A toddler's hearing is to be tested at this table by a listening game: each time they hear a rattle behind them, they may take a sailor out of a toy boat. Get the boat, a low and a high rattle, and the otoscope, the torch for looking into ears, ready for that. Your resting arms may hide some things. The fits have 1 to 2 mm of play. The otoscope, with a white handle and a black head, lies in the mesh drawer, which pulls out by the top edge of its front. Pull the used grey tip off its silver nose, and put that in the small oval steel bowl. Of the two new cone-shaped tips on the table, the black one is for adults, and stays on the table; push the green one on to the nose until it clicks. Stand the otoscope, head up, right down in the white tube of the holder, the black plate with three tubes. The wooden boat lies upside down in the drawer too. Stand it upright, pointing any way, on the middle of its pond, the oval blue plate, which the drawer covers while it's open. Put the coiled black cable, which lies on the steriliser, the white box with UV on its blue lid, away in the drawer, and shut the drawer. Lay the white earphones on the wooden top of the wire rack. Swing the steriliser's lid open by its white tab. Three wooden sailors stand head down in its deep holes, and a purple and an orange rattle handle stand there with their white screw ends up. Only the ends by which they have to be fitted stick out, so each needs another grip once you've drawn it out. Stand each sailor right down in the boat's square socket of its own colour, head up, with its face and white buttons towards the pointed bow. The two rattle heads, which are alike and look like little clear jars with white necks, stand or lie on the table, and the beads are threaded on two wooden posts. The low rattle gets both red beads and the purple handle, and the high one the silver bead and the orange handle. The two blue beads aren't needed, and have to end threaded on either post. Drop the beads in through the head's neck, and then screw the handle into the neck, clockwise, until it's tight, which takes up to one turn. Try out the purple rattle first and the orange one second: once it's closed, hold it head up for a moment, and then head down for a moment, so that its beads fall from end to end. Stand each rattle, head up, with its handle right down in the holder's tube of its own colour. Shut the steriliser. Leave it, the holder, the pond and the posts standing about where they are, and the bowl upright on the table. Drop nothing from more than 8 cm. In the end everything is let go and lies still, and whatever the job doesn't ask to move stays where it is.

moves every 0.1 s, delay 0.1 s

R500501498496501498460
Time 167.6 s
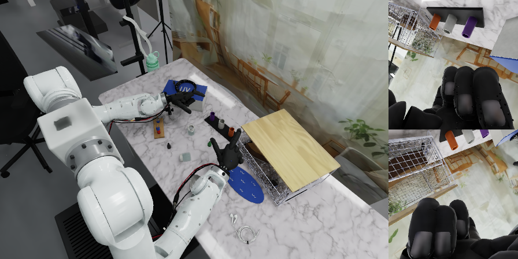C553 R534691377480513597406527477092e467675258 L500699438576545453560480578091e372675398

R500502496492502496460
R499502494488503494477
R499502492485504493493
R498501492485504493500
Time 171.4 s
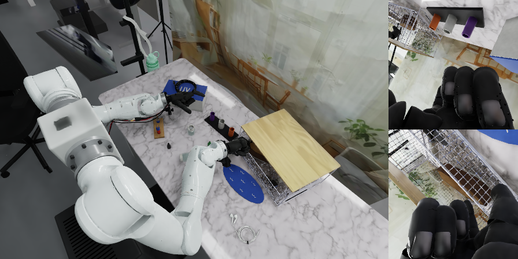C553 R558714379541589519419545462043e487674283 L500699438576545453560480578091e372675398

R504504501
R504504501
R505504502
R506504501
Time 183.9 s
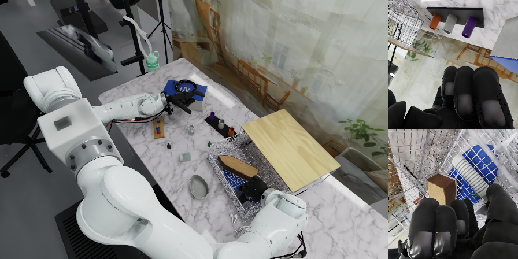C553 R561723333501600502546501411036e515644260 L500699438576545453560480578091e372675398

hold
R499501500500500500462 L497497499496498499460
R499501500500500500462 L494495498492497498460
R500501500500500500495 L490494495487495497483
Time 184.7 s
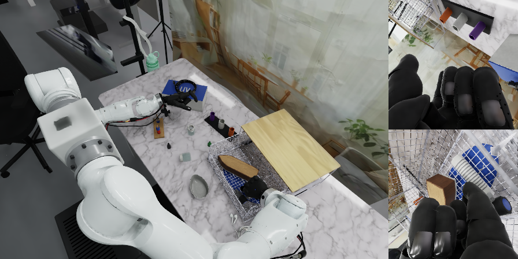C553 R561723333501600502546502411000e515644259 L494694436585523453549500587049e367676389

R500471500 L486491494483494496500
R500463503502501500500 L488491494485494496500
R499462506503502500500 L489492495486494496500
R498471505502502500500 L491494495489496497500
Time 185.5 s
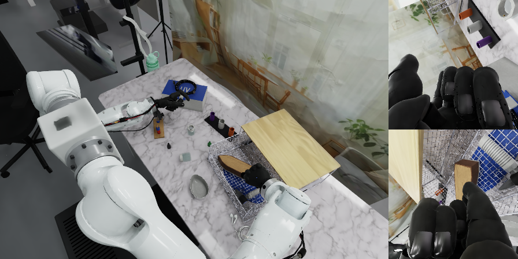C553 R557700340498599514536514408000e512638248 L486687432592496462538529588049e361676373

R486481521511511503500 L488492495485494496500
R489488514507507502500e494496489 L491494496490496497500
R487489515507506501500e495495491 L492495497490496498500
R485486521509509501500 L490492497487495497500
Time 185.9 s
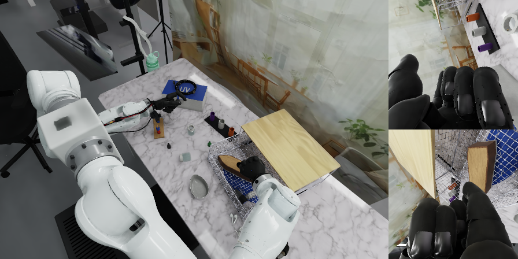C553 R553694348498596528522528406000e509638244 L482685430594485470534542584049e360675366

R484489517507506501500 L492493496490496497500
R483491517507506501500 L492494496491496497500
R482489523509509502500 L491493496488495497500
R480491522508507502500 L491494497489495497500
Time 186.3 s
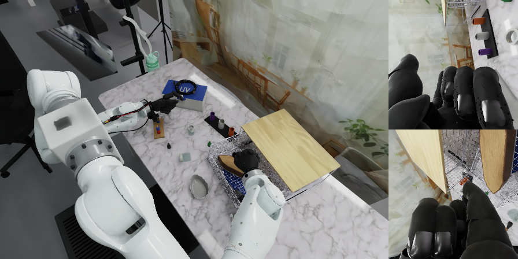C553 R547689356500592540510540409000e506639241 L479682428595476479531554578049e359674360

R479492523507507501500 L493495498492496498500
R477492525508508501500 L494497499493497498500
R472492528509508502500 L494496498493497498500
R473494527508508502500 L496498499496498499500
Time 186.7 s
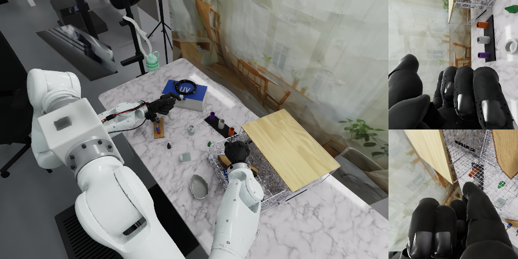C553 R538686366504587550498550413000e502644241 L477680428595471486530561573049e359672355

R473494528508508501500
R473494528508508501500
R481496518505504502500
R482496518505504501500
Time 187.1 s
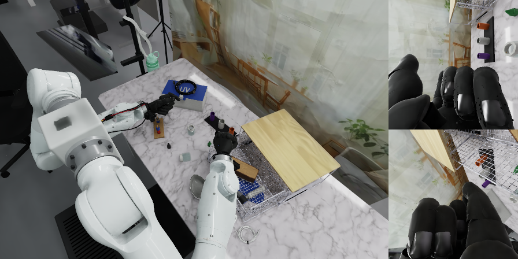C553 R530684375508582557488557419000e498652245 L476680427595471487530562573049e359672354

R481495523506508500500
R471494528508508502500
R481496518505504502500
R482496518505504502500
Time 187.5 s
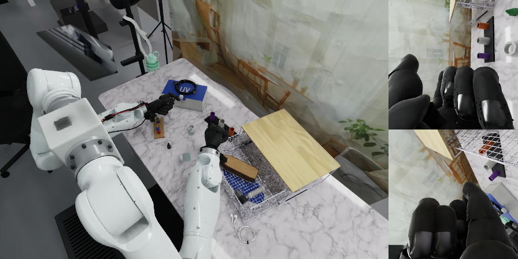C553 R521682384513577563479564426000e492662251 L476680427595471487529562573049e359672354

R481494523507508500500
R473494528508508502500
R482498518505505502500
R483498518505505501500
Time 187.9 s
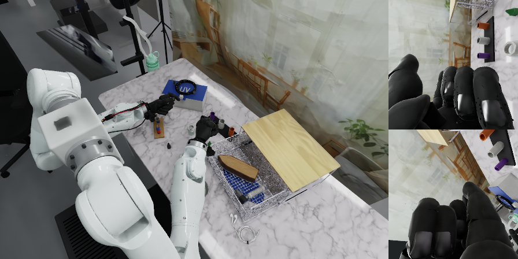C553 R514679393519571568471570435000e485670260 L476680427595471487529562573049e359672354

R481496523506508501500
R473495528507508502500
R482498518505504501500
R483498518505504501500
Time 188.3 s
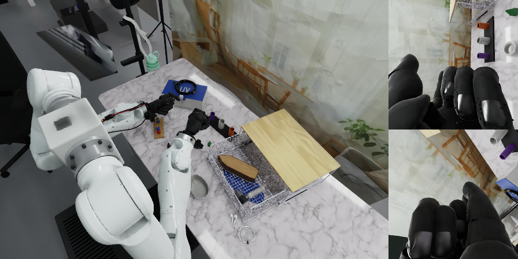C553 R506677401525565572464575445000e478676270 L476680427595471487529562573049e359672354

R484497520505507501500
R479497522505506502500
R484498517505505501500
R490500511503503501500
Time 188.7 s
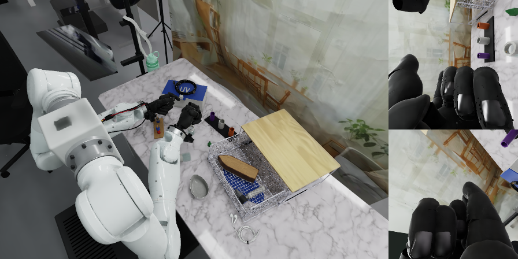C553 R500676408531560574459578453000e471679278 L476680427595471487529562573049e359672354

R492501509502502501500
R493499508502503500500
R492499508
R493499507501502500500
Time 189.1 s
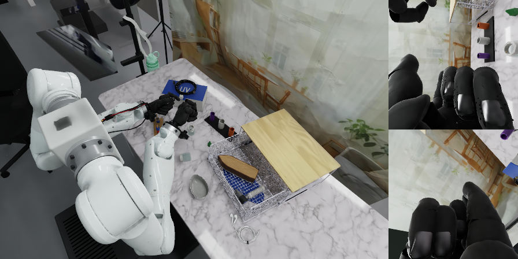C553 R497675411533558575457580458000e467680283 L476680427595471487529562573049e359672354

R495499506502502500500
R494499506502502500500
R495500506
R495500506501501500500
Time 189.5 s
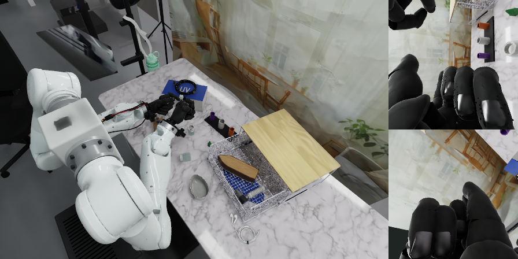C553 R494675414535556575455580461000e464681286 L476680428595471487529562573049e359672354

R498500503
hold
hold
hold
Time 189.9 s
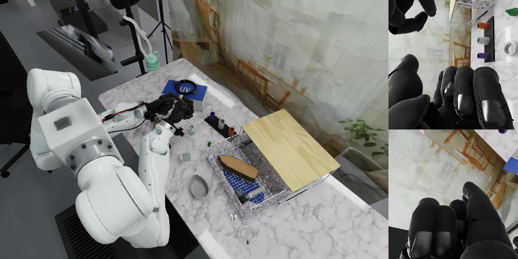C553 R494675415536556575455581462000e463681287 L476680428595471487529562573049e359672354

R508502489499504503540
R517506478498508507540
R521508471497509508522
R522508470497510508500
R522508471498510508500
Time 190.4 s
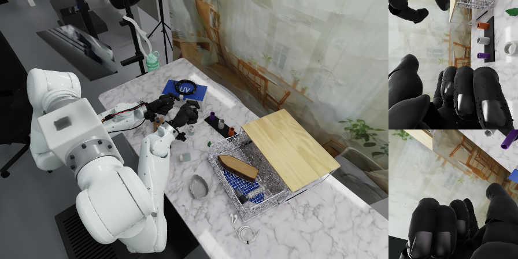C553 R502678405539562568442574465037e461681283 L476680428595471487529562573049e359672354

R513505482499506505500
R514506481498506505500
R518507475497508507500
R522508471497509508500
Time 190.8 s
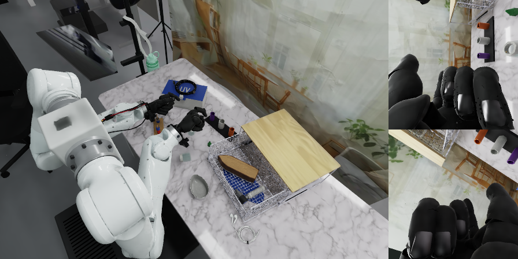C553 R507680398539567563434568469037e459681280 L476680428595471487529562573049e359672354

R514505481499506505500
R514505481499506505500
R518508475497508507500
R522508471497509508500
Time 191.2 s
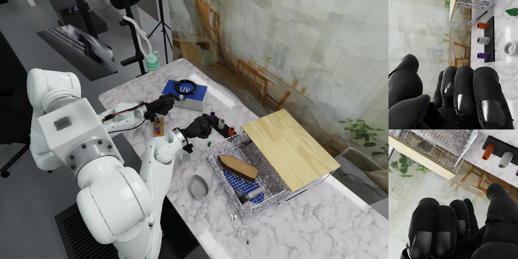C553 R516683387539573555424560475037e457680277 L476680428595471487529562573049e359672354

R514505481499506505500
R514505481498506505500
R518508475497508507500
R522507471498510507500
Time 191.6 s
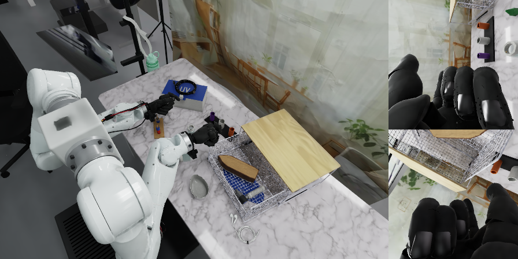C553 R522686379538579549417552481037e456680275 L476680428595471487529562573049e359672354

R514505481499506505500
R514506481498507506500
R518508475497509508500
R519507475497509507500
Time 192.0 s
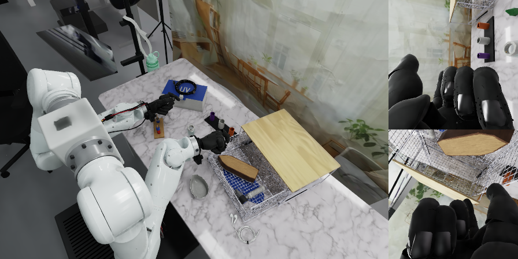C553 R529689370535584541410543489037e455680275 L476680428595471487529562573049e359672354

R520508475497511508500
R521509474497512510500
R517505481498509507500
R517506480498510508500
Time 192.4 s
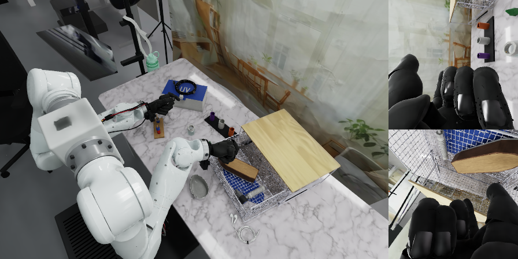C553 R536693361531589533406533499037e456680278 L476680428595471487529562573049e359672354

R520510476497513510500
R516506484498509506500
R515506484498509507500
R517510478496512511500
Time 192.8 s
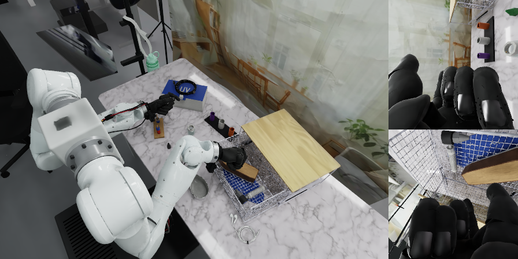C553 R542696353524594526403522512037e458681283 L476680428595471487529562573049e359672354

R521510476496515512500
R521511478496515511500
R521511478496515511500e511497532
R521511478496515512500e510495535
